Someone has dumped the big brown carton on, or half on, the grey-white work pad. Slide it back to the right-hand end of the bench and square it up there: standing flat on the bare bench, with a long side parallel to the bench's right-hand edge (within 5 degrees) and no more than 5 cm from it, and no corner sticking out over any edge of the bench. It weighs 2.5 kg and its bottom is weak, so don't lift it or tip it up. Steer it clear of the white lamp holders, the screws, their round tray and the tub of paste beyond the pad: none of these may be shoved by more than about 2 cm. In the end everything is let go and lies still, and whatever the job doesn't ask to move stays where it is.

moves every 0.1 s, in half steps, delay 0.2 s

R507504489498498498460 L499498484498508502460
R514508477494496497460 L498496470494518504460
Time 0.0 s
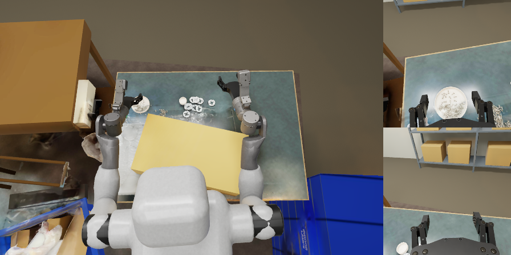C570 R541727391480528594598503520072e561751261 L430757386509557582599500489073e414749260

R525512464492494497460 L492494453493526509460
R530514455492492495460 L489492441491532511460
R534516453489492493471 L489496435491534513471e389438463
R532516451490492495487 L489498437491534513487e391426465
R532514453490492495500 L489500437491534515500
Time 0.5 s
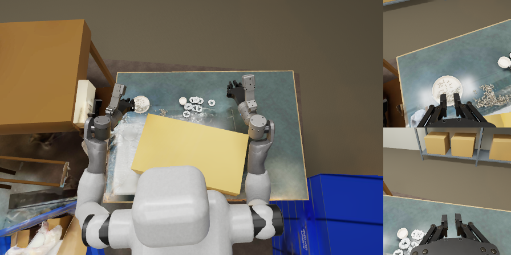C570 R546729384476535591597502525006e567750257 L430755376523561575595503469006e400742256

R534518453487492493500e563480465 L489500437491534513500
R534516453489492493500e565476462 L491502437489534513500
R536518453489492493500 L491504437489534513500
R532518451489490493500 L493504436491534513500
R534516451489492493500 L493506434491534513500e452408478
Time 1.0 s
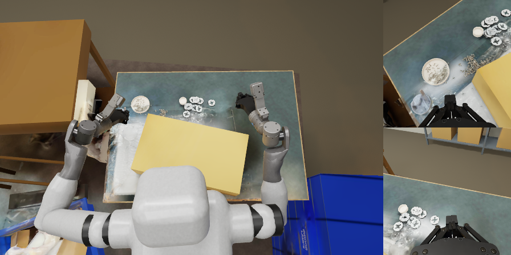C570 R553733372471544585595500533000e581746249 L429754360538570561580509440000e378723248

R534518451489492493500 L493506434489534511500e462412481
R532518451488492495500 L492508432489534513500
R532516453488492495500 L493510436489534513500
R532516451489492493500e552452453 L495510434489534511500
R532518451489492493500e552446451 L495508436491534511500
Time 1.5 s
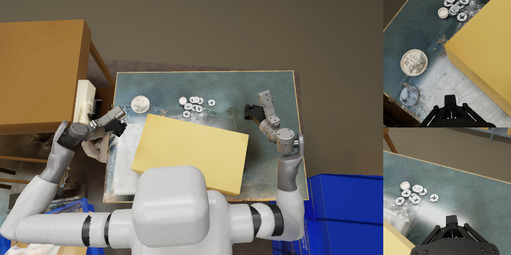C570 R561737360466554577591500541000e592739239 L428755344547578541556510418000e368703243

R534522451487490491500 L495512436491534513500
R534518451487490493500 L496514434489534511500
R532518455490492495500 L499512440491532509500
R522514470494496497500 L499506464495520506500
R518512476494498497500 L499506468495516506500
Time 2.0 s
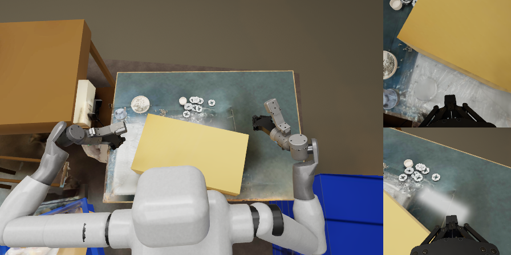C570 R568741348462562569587499549000e603728229 L427757327548585519527506404000e366692241

R518508474494496497500e520464478 L501506466494518504500
R518508476494496497500e522460478 L501506468494518504500
R516512479494496497500 L500506476496514504500
R509508487 L503502484498508502500e498488500
R509504489498498498500 L501502486498506502500e498486500
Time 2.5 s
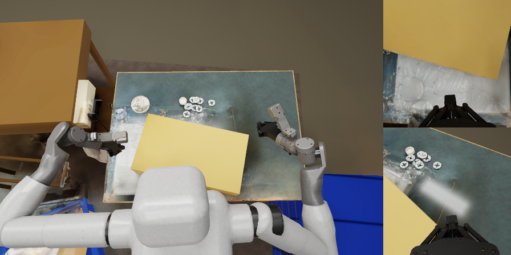C570 R572743342461567564586500552000e606720223 L427759319546588507511502401000e366690241

R509504489 L499502486498508502500
R509504489498498498500 L499504484498510502500
R509506489496498498500e511476491 L499504484498508502500
R509506489e513474491 L501504484498508504500
R507506491 L501504488498506502500
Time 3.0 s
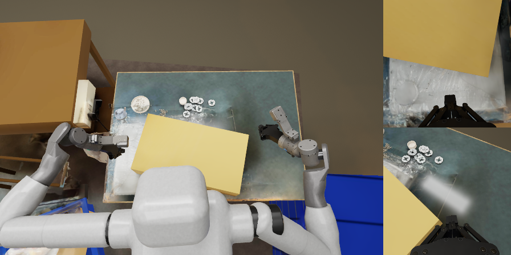C570 R573744339461568562584500554000e607718221 L427760316545589503504501400000e365689241

R504502496 L501500494
hold
hold
hold
hold
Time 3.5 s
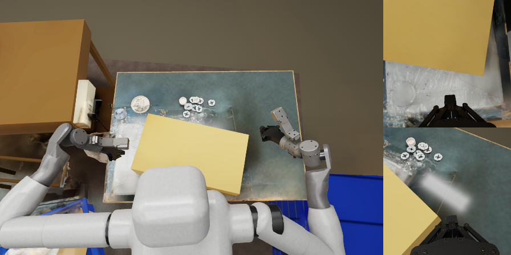C570 R575744338461569561584500554000e608715219 L427760314544590501501501400000e366689241

R505504486 L504532498498502502500
R510506471498498498500 L508560495498506502500
R513508465 L515572493498508500500
R520510452 L513568493500508500500
R527516440498498498500 L517566493500508500500
R522514454 L512544495
R520512454 L514528495498504500500e503508514
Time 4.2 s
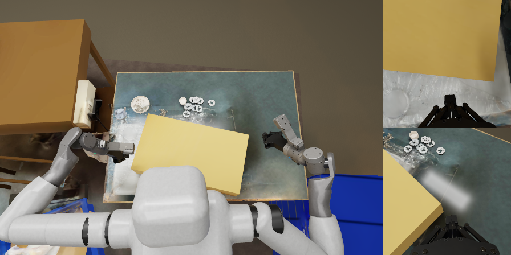C570 R578746329460570560583500555000e605713211 L429774313542591499495501400000e367698243

R523514442498498498500 L510526499500506502500e501504516
R525516444 L510522499500506502500
R525514442498498498500 L512514501500506500500
R525514436498496498500 L512510499500506500500
R527516440496498496500 L512510499500506502500
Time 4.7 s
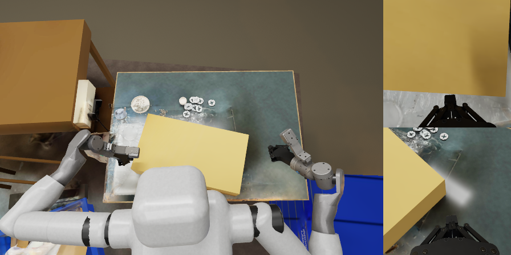C570 R583749316460571558582500557000e598708199 L431782312541591496490500401000e368703246

R527516438496498496500 L512506497
R524514432496496496500e468460458 L512500499e497488508
R523512442e473462466 L508498499e495482508
R519512440496498498500 L506498500
R516512432496496498500 L510496499
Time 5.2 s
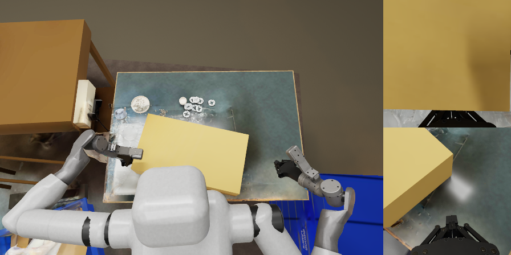C570 R588752301459573555579499561000e589702189 L434784311540591494487499401000e369704247

R514510451496498496500 L508498499
R510508455496496496500 L506498500
R507508443496494496500 L510496499
R507512439494496497500 L514496497
R503512442494494497500 L518494497e498490504
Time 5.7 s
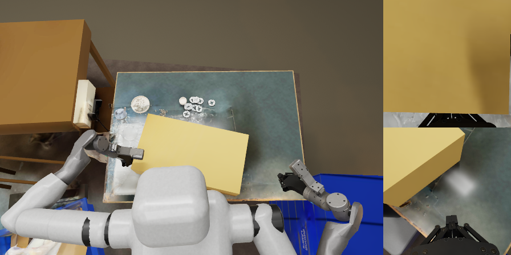C570 R590753289458575551577499564000e583697183 L435783311540592494487499401000e368703248

R498512448496494496500 L524492494e499488506
R496514452496496496500 L529490492502504496500
R491518459496496498500 L537490489501504494500
R485520461496496498500 L541490489501504494500
R483524467498496498500 L549492488502504496500
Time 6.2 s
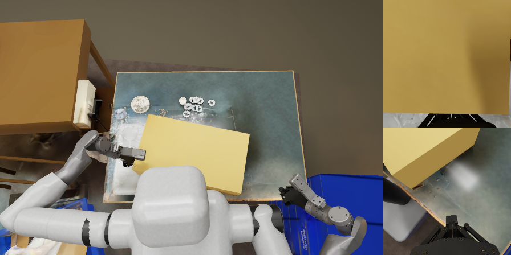C570 R590757274458578546573499568000e575692179 L437783310539592495488500401000e368702249

R481528469498496498500 L555492487502504496500
R480532476 L561492485501506494500
R478534480 L563490485501506494500
R477536484 L565490485502506496500
R477536488 L565488487502506496500e510516527
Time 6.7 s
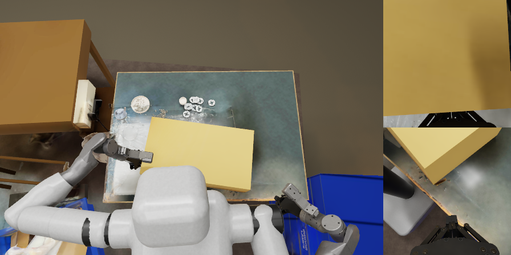C570 R586763266458580543571500571000e568691176 L445782307539592495486500401000e369705251

R478536496 L567488484501508494500e510514529
R478536500 L563490487504508496500
R480534506 L563492489504506496500
R483532509e508510503 L563490489502506496500
R485528517e514512505 L563488489502506496500
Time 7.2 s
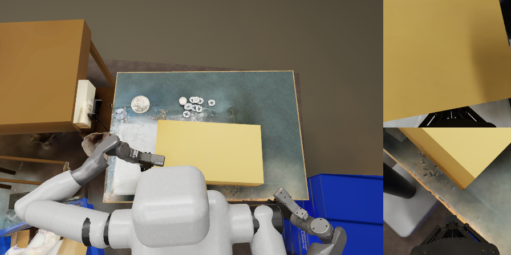C570 R581773264458580542571500571000e565693176 L458781304540592494484501401000e372710257

R488526519 L563488489504506496500
R492522525 L561488489504508496500e519512537
R496518526 L559488489502508496500e519508541
R503514532 L554488494502506496500
R507510534 L550490496504506496500
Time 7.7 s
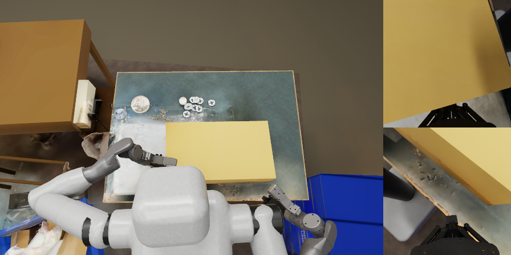C570 R579779269458580543571500571000e568696178 L470781302540591494481502402000e377715264

R515506535 L544492496504506496500
R521504536 L542492497502506496500
R529500540500496500500 L540492497
R500500500500500500500 L500500500500500500500
R500500500500500500500 L500500500
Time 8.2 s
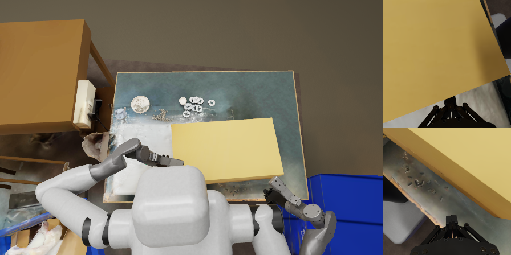C570 R582781277457580542570500571000e575702181 L477780301541591494479503402000e380717268

L492504505
R505500508 L510498501
hold
hold
hold
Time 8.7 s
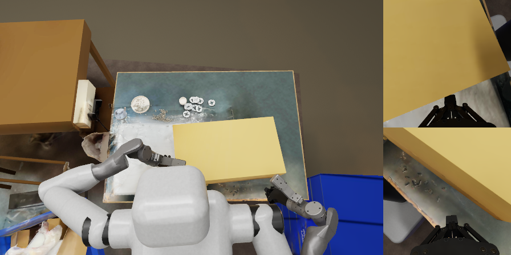C570 R583781277457580541570501571000e577702182 L478780301541591493478502402000e381718269

hold
R487500515 L497502508
R476502526 L495502514
R461500537 L498502520
R455502542 L500502522
R457500540e523506514 L504502522e504488522
R465500533e523504514 L506502520e504486524
R478500520 L507502513
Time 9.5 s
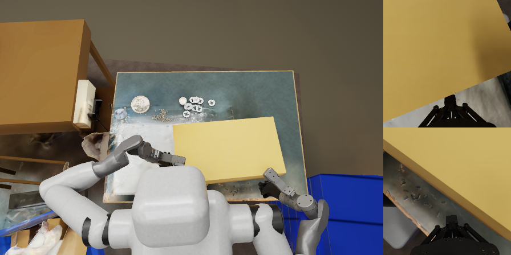C570 R576782285457580542571501571000e579706184 L478780305541591493478503402000e382718271

R489500515 L510500505
R501498510 L508498499
R503498510 L506498500
R507496511502498500500 L508496499
R509494515 L510496501e503490516
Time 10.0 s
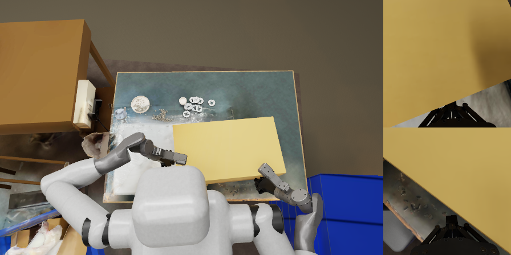C570 R573782288457580541570502571000e583706187 L480781307541591493479502402000e383717274

R511492517502496498500 L514492501e503488518
R513492517e531492515 L516490503
R518492521502494498500e538490519 L520490504
R520494520500492498500 L524490502504504498500
R524496524500492498500 L528490504
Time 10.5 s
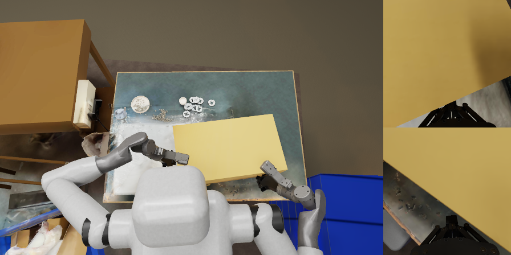C570 R575781290456580540569501572000e586707189 L481780307540591493479502402000e384716277

R529496530502494498500 L532490503
R531496534502492498500 L536490503
R531494538502490498500e556484543 L539492505504504498500
R533494539502490498500e558478549 L541492507504504496500
R533496533500490498500 L539492507
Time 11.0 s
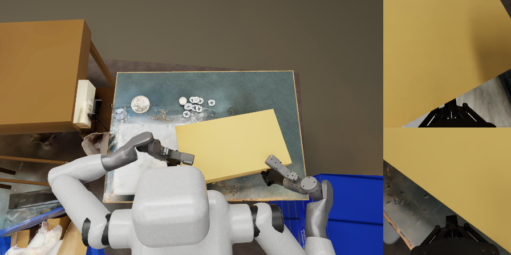C570 R582781297454581536563501577000e596707197 L487779307540591493478502403000e388718281

R533498533498490498500 L537490509504502498500e522496528
R531496538500490498500 L539490509504504498500e524494528
R527496540502490498500e543478553 L537490511504504498500
R527496540502490498500e543472555 L537492509504504496500
R527498536500488498500 L537492511504504498500
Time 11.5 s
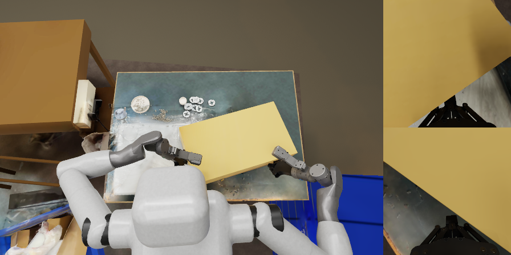C570 R590780305453582532557501583000e607704209 L495779307540591493476503403000e394719287

R529500536498490498500 L537492513
R527498540500492498500 L539490513504502496500
R525496540500490498500 L537490513504502496500
R525496540500490498500e529464562 L537490513506502498500
R526496542500490498500e528458566 L537490515506502498500
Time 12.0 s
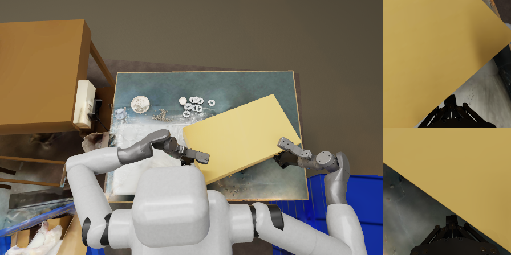C570 R597780314451583527549501587000e616699222 L503778309541591492474504404000e401720291

R525498540500490496500 L537490515504504496500
R525500538500490496500 L535492515
R523496540500490498500 L535492515
R519496539500492498500 L533492513504502498500
R514496529502494498500 L525492510
